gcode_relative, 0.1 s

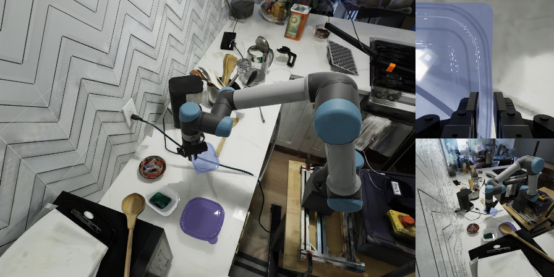R 614 183 150, 0 -1 -100, 78 63 0, 12. Camera 314 770 1093, 23 -59 -78, -93 -37 1

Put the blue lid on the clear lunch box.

G91 G1 X1.0 Y25.8 Z-1.8 A0.0 B-0.1 C3.7 S0.0
